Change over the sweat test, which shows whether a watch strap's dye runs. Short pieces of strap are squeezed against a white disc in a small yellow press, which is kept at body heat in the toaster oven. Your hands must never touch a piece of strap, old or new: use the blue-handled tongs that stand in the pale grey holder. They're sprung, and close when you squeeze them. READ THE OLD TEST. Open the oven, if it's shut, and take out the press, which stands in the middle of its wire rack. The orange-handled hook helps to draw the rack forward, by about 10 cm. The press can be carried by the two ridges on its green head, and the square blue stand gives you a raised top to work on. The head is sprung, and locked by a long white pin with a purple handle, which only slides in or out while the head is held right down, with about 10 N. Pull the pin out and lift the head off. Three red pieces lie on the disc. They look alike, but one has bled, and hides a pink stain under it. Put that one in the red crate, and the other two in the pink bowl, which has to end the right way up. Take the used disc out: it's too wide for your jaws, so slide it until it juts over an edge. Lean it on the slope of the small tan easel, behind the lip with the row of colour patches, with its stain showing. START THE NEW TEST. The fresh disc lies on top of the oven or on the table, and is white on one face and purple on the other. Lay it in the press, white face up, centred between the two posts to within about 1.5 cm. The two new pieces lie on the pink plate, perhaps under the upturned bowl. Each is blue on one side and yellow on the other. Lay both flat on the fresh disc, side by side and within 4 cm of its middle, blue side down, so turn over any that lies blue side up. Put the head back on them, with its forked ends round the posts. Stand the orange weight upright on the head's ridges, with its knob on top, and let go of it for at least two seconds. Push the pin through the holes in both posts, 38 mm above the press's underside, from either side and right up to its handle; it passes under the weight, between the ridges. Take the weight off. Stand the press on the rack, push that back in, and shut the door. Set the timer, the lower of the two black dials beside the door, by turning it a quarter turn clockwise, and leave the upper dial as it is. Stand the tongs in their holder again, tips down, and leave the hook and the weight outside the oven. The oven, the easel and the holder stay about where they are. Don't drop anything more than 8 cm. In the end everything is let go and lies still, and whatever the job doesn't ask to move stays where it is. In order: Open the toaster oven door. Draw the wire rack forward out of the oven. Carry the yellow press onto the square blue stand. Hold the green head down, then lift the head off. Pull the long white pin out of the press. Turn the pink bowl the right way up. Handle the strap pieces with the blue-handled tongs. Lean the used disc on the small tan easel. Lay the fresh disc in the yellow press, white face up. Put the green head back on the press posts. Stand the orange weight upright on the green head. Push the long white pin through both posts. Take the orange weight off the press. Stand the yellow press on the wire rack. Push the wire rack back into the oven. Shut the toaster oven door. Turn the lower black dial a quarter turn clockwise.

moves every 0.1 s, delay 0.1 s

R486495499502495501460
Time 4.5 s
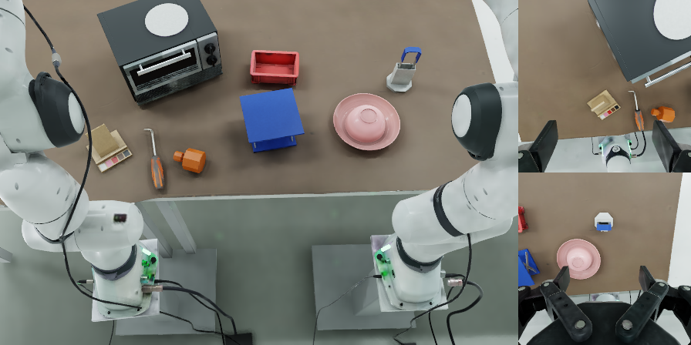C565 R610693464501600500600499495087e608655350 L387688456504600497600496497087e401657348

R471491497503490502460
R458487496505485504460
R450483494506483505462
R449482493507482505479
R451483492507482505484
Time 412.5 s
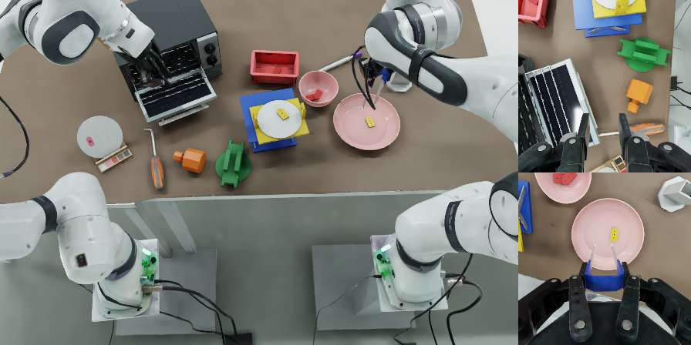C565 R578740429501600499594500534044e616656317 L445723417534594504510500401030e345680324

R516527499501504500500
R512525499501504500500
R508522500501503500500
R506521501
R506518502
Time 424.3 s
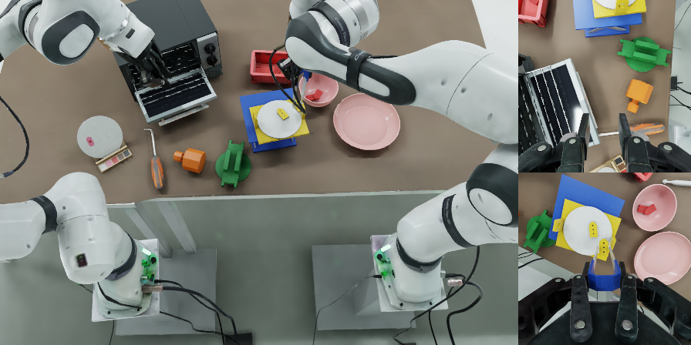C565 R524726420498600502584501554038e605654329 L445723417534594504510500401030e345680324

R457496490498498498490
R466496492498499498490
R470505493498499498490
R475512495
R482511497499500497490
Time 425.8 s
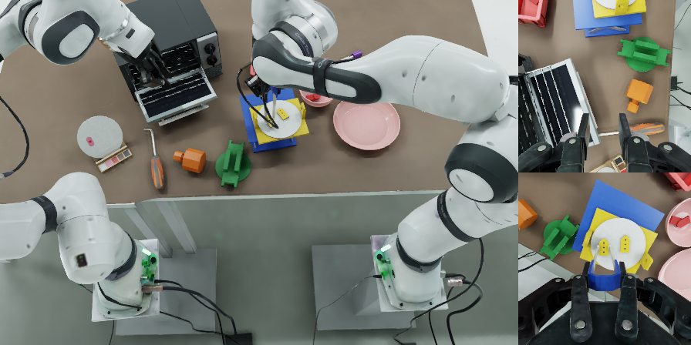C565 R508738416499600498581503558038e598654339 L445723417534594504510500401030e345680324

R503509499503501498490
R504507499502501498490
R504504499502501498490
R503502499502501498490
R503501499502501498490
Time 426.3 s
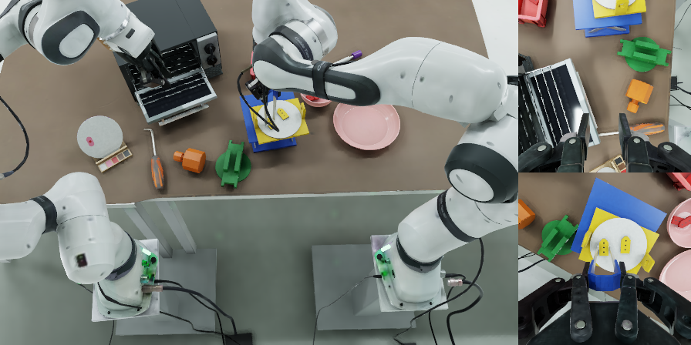C565 R508740416499600498581503558038e598654339 L445723417534594504510500401030e345680324

R503501499502501498514
R503501499502501498506
R503501499502501498506
R503501500502501498500
R504500501502501498500
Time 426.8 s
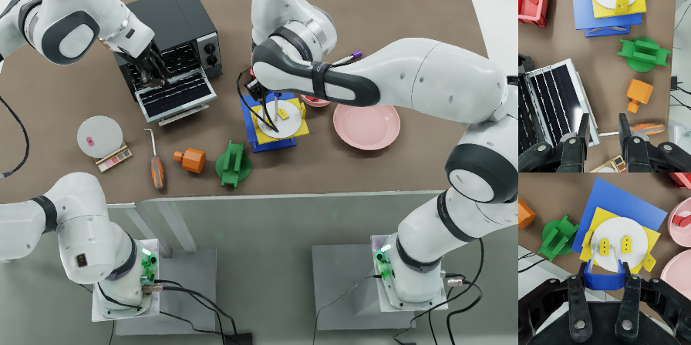C565 R508740416499600498582502557044e598654339 L445723417534594504510500401030e345680324

R504500502
R504500502
R503500501
R503500501
R503500501
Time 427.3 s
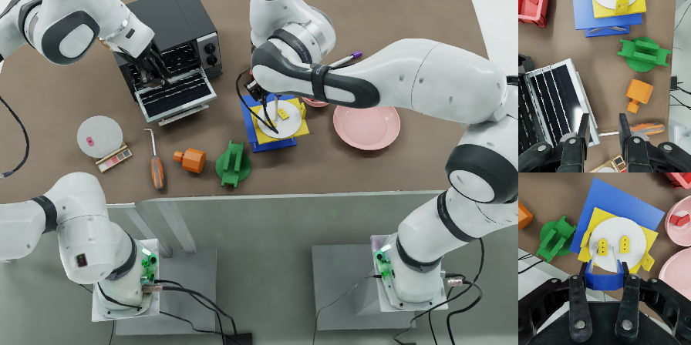C565 R508740416500600499582500557044e598654339 L445723417534594504510500401030e345680324

R502500500
hold
hold
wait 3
R501486499 L503480497504507501540
R501473499 L506459494508514503540
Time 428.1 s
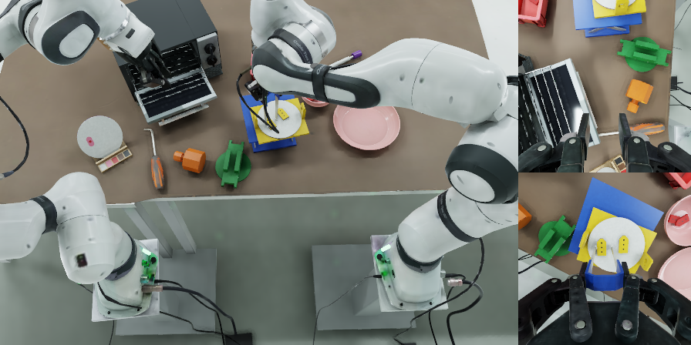C565 R508740416500600500582500557044e598654338 L445723417533594504510500400031e346680324

R503461501 L509441491511519504538
R504452501 L511430489512522506526
R520448510500504500492 L516432486512524506514
R534448517499507500492 L520437484512525507500
R543458522499508500492 L524454483510523508500e516485519
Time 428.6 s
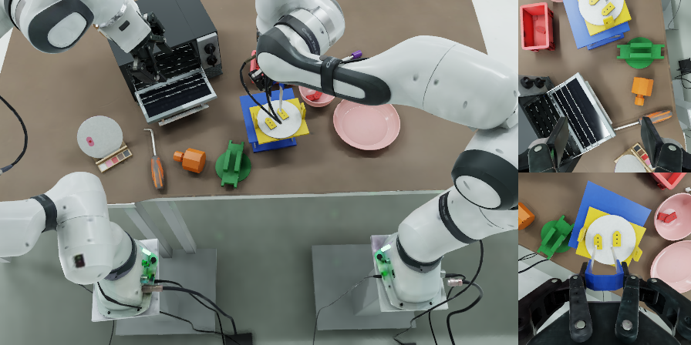C565 R514727418500600501584499554036e601654335 L450701411531594512484517403070e347678326

R545468523499508500500 L525467484509520508500e518484517
R543476521499507499500 L526477485509518509500
R529484513499504499500 L520486492506512508500
R529486513498503499500 L520495491506512508500
R531487514498503500500 L520502491506513508500
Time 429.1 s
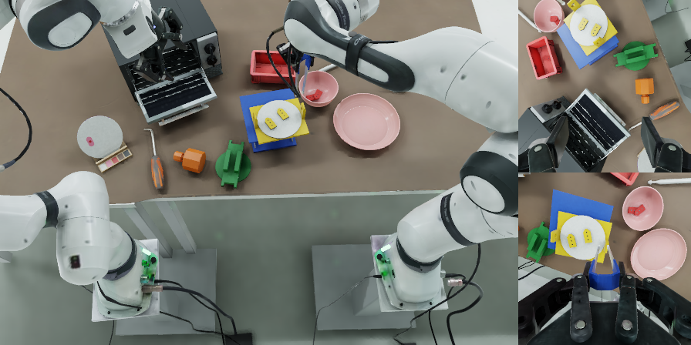C565 R528720426500600502590499543036e604654332 L458693405529595515464525410070e349676329

R538487517499504500500 L522506488507515509500
R531488513 L518506491506512507500
R533489512499503500500 L518516490506512507500
R535491512499503499500 L518524491507513507500
R540492514499504499500 L520531490508515507500
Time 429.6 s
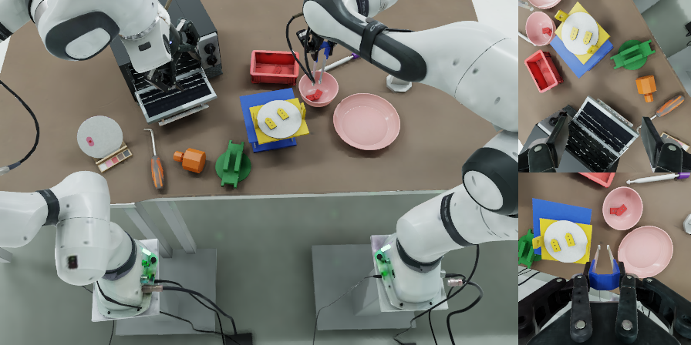C565 R541717434500600502594499535036e606654332 L465696399524595518448528419070e351674331

R531493510 L517525492507512506500
R533494511498503500500 L515528492507513506500
R535495512499503500500 L514530493507514506500
R541495514499504499500 L515535492508516506500
R532495510 L512528494506513505500e499501506
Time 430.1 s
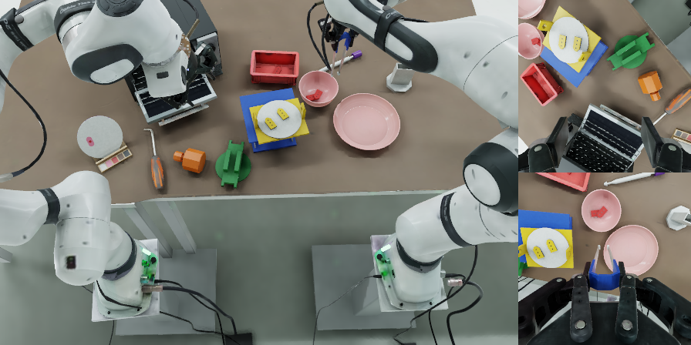C565 R554717440501600502596498527036e607654332 L471707396520596521434529430070e351674333

R532495511499503500500 L511530493506513505500e499502506
R534496512499503500500 L509532494507514505500
R540497515499504500500 L510537494508516506500
R531497511 L508529495506513505500
R531498513499503500500 L508531494506513505500
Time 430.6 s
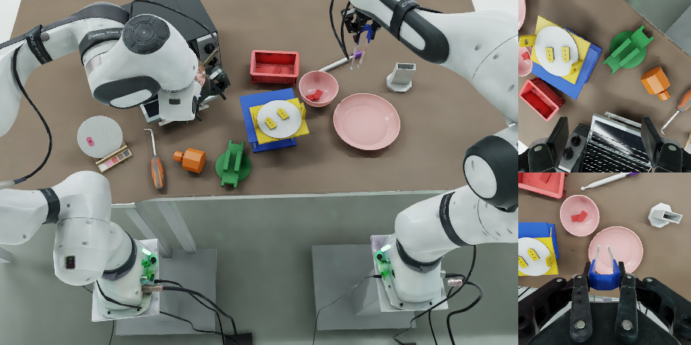C565 R567717446501600502598498519036e608654332 L474719393517595525424529442070e351674333

R532500515500504500500 L508533496506514505500
R537501519500505500500 L509538496507516506500
R529501517 L507530497505513505500
R530503520500503500500 L507532497504513505500
R531505522500503500500 L507533498505514506500
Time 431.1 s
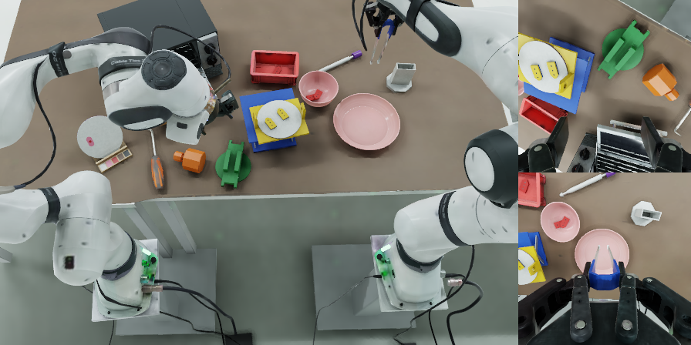C565 R581717450502600502600498510036e609654333 L476732391514595529413526457070e352674335

R536507526500504500500 L508538498506516507500e509494509
R527506523 L507531499504512506500e509493507
R529508524500503500500 L507533500504513507500
R530509525500503500500 L507534502505513508500
R536511527500504500500 L508539503506515509500
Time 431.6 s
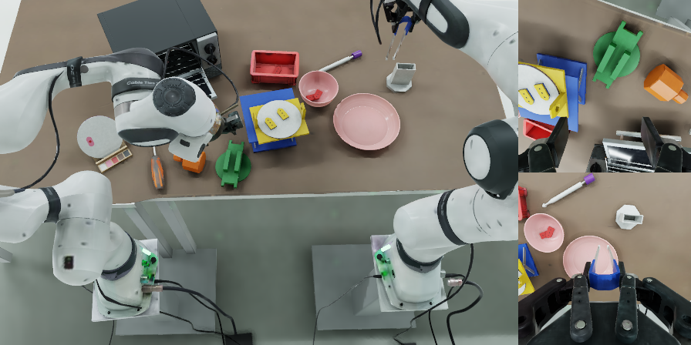C565 R593721456502600503600498502036e610654336 L477744389513594532406522473070e353673336

R528508523 L507531502505512507500
R528512524500503500500 L508533502504512508500
R528515525500504500500 L508534502505513509500
R532519527500505500500 L508539503505515510500
R526516523499504500500 L507531503504512508500
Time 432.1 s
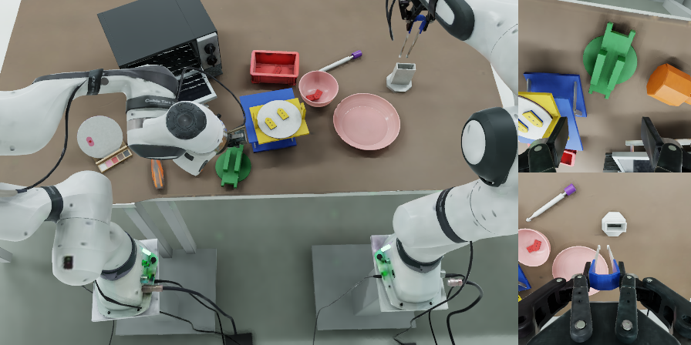C565 R603726461502600503600499494036e610654339 L478756388510593535402516488070e357670337

R518519519 L506535503504513509500
R510521515 L506539504505514510500
R506521514500499500500 L506541503505515510500
R504527511 L506544506504513509500
R504529509 L506542509504510508500
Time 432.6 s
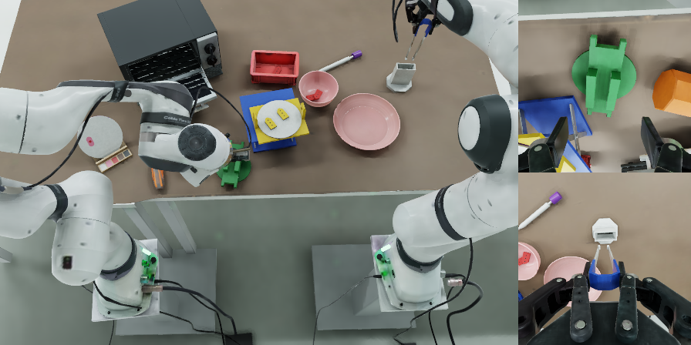C565 R609735466502600503599498490036e610654344 L479771387508592538400506506070e366665339

R503523507 L506532511503507506500
R502514507 L505527513502503505500
R502505507 L505522515502501503500
R502500508 L506519516
R502499508 L505513516
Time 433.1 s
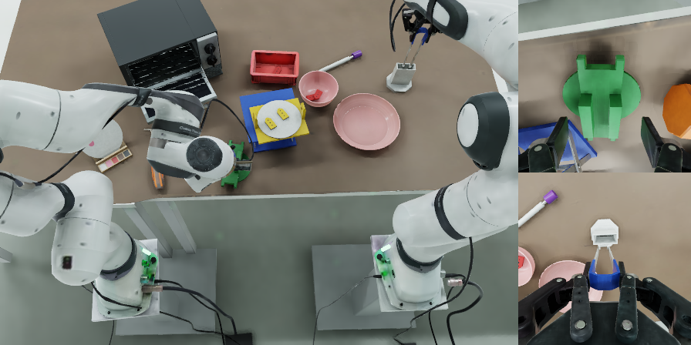C565 R609741465502600502599498490036e609654345 L480781389507592538401502512070e376660341

R502499508 L505511516
R502499508 L505509516503499501500
R502499508 L506509517503499501500
R500499507 L505509517503499501500
R499499506 L505510518502499502500
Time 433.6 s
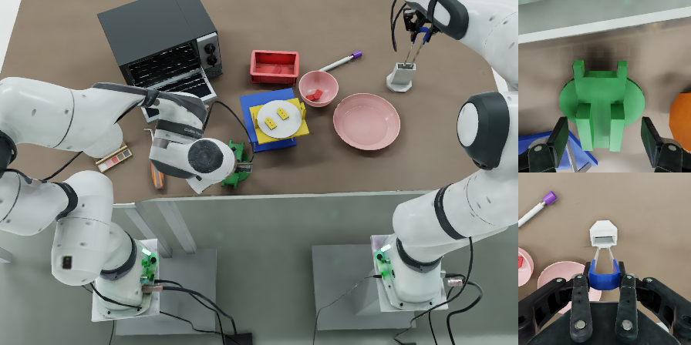C565 R611741466502600503600498491036e609654345 L480785389507592538401502513070e381659341

R497498505 L505510518503498502500
R497499503 L505508518503498502500
R498499501 L505505516503499501500
R498499499 L504502515503499501500
R499499498 L504501514503499501500
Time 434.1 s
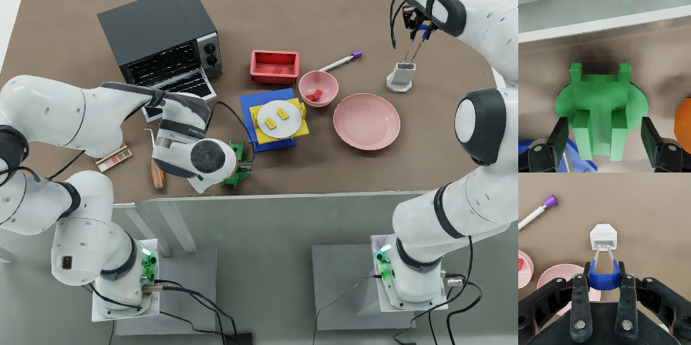C565 R610741468503600503600498492036e609655347 L480787391506592538401501513070e385658342

R499499497 L503500514503499501500
R498499497 L503500514503499501500
R498499497 L503500512
R498499497 L503501508
R498499498 L503501503
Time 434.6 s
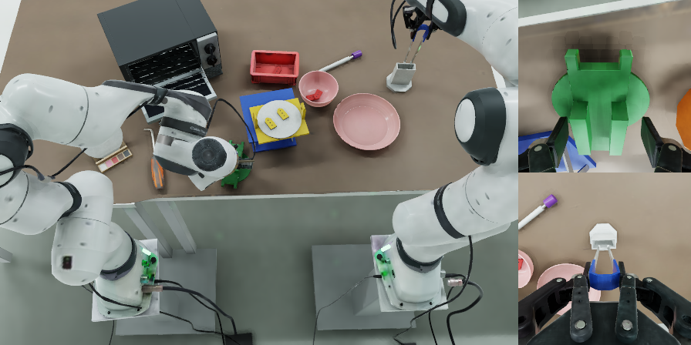C565 R610741468502600503600498491036e609655347 L481787394505591540401501512070e387657342

R498499498 L502501499
L502500498
L501499497
L500499498
hold
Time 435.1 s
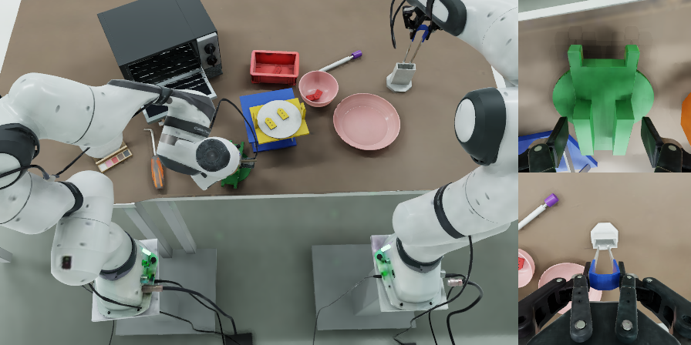C565 R610741468502600502600498491036e609655347 L481788394505591541401500512070e389657342

hold
hold
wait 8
R501502499502499500500
R502502499503499500500
R502502499503499500500
